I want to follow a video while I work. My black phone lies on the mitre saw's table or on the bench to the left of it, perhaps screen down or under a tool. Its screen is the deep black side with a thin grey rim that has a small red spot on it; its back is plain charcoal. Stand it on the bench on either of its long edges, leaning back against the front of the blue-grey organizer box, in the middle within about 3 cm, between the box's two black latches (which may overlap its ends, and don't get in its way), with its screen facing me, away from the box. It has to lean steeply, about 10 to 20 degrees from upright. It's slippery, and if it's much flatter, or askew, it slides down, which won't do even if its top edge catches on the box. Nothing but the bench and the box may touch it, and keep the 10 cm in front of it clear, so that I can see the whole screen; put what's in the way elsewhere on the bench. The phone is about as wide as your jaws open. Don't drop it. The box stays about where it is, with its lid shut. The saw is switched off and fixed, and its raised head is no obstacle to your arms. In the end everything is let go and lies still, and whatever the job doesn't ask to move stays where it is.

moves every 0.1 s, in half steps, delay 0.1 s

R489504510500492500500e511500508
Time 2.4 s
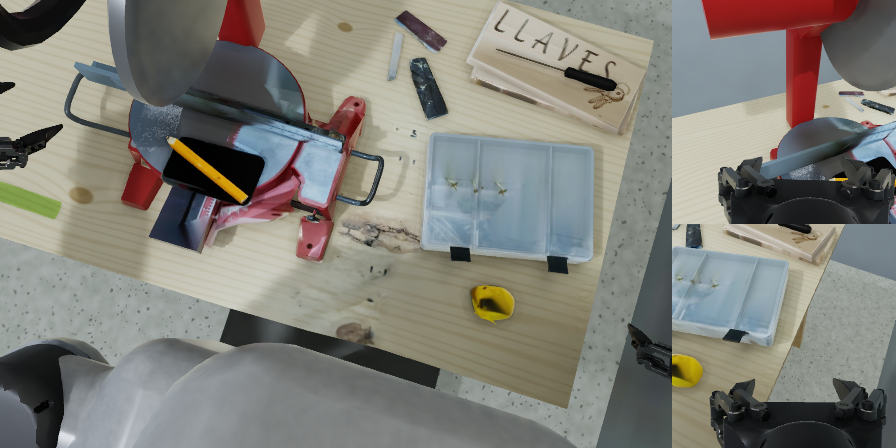C579 R617724260495585553600500509090e593630137 L408684328554559560576497435089e364652196

R459514536502472498500e537504531
R414530563501446496500e572506562
R369546572497422496500e597510595
R339558561495404497500e608512623
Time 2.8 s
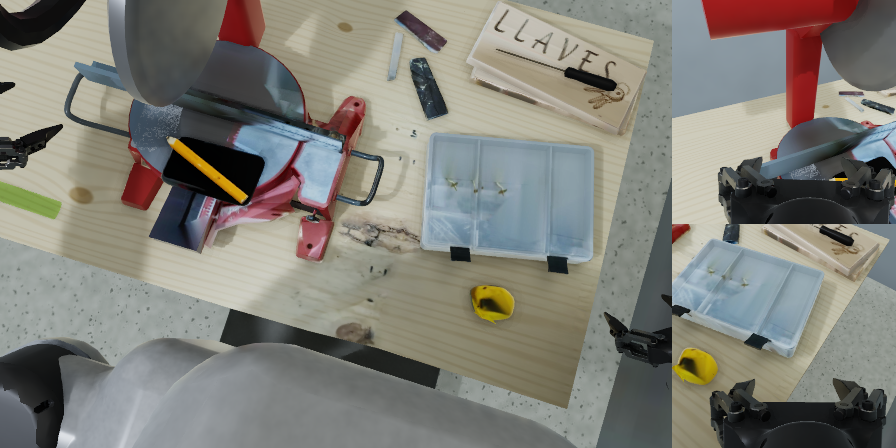C579 R606727268484585551594497535090e601631145 L408684328554559560576497435089e364652196

R327564534493394497500e604514642
R340568500489396496500e589514648
R369562477489406494500e568512642
R406550470489424496500e546510618
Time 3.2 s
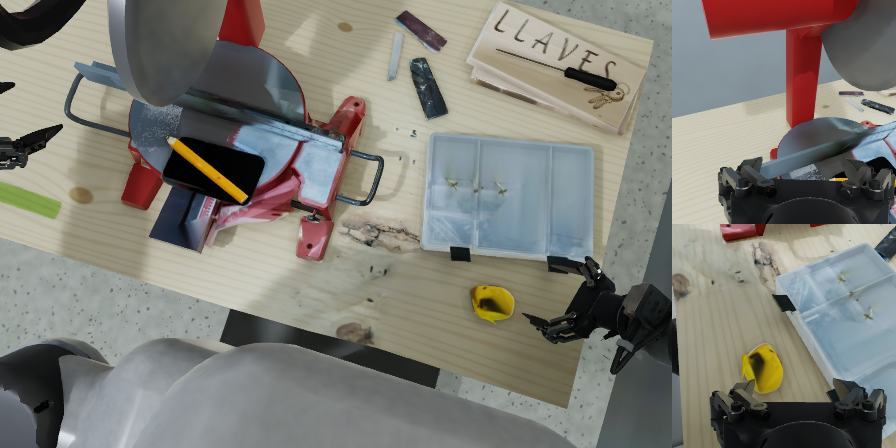C579 R575740272459588525547497588090e619633169 L408684328554559560576497435089e364652196

R446532476491452497500e526508577
R478516489496480499500e511506535
R493504497
hold
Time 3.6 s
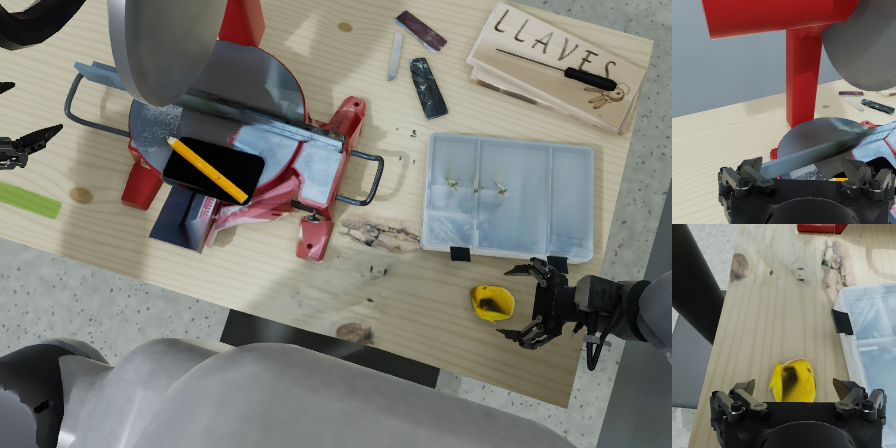C579 R565745268456589508520501598090e624634184 L408684328554559560576497435089e364652196

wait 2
R500504502
R498508500
R496508501
R496510499
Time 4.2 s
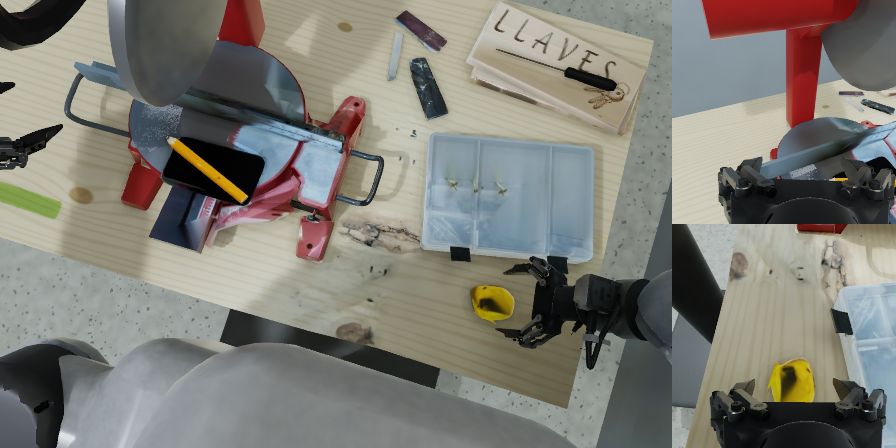C579 R564746269456589508519501598090e624634184 L408684328554559560576497435089e364652196

R498510498
R498510498
R496510499500498500500
R496510499
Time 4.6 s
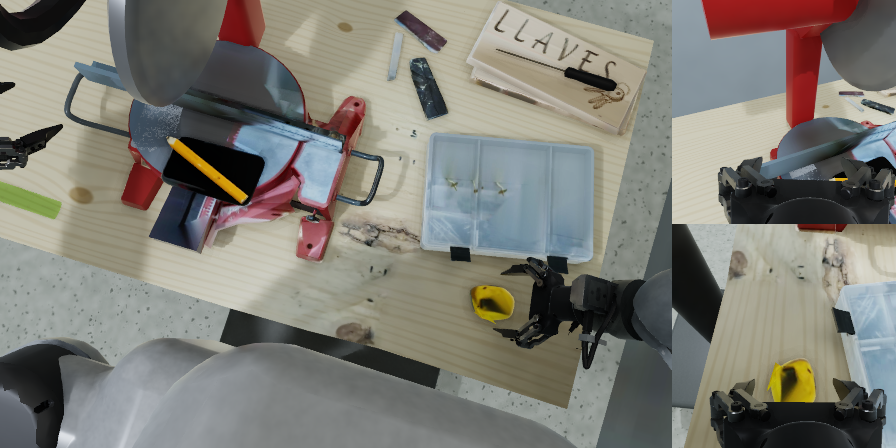C579 R564747269456589508519500598090e624635185 L408684328554559560576497435089e364652196

R496510499
R496508499
R498508498
R500510498
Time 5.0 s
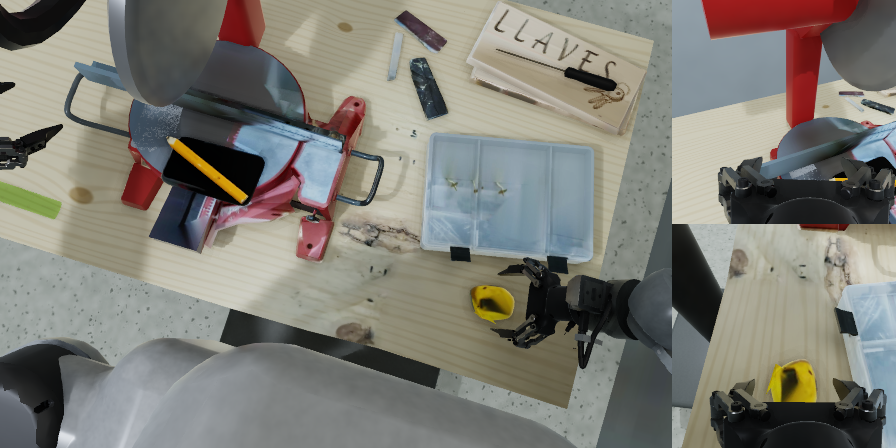C579 R563749269456589508519500598090e625635187 L408684328554559560576497435089e364652196

R500510498
R500510498
R500510500
R500512498
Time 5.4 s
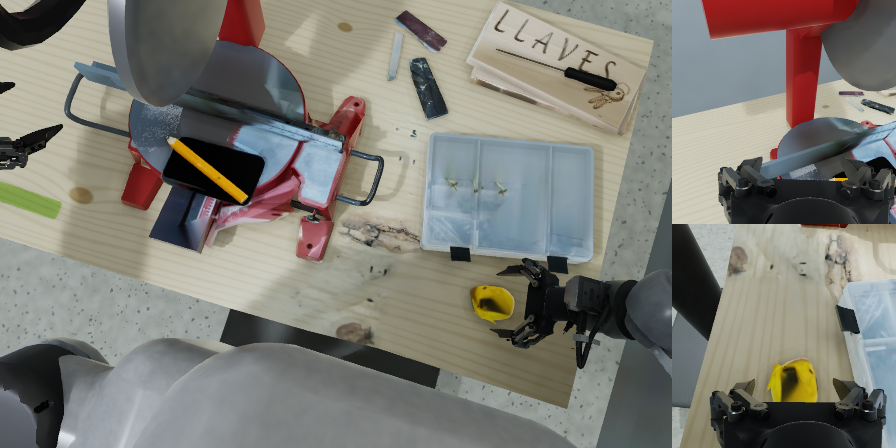C579 R563750269456589508519500598090e625635188 L408684328554559560576497435089e364652196

R500510498
R500510498
R500510500
R498510498
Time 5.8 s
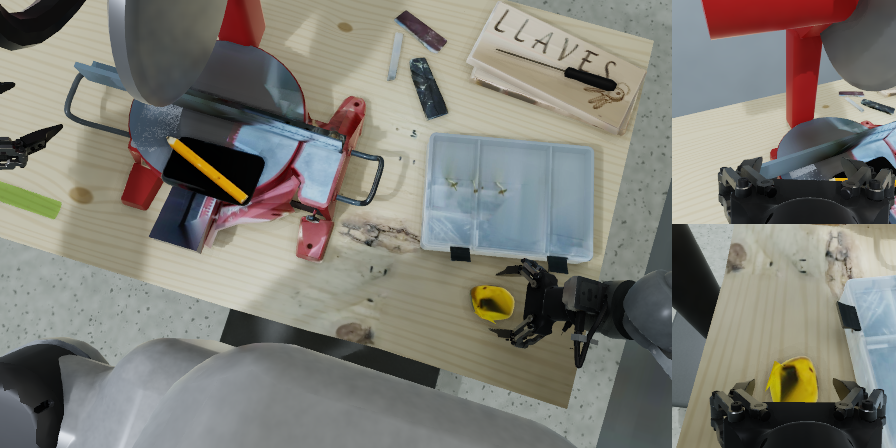C579 R563752269456589508519500598090e625635189 L408684328554559560576497435089e364652196

R500510498
R500510498
R500512498
R498512498
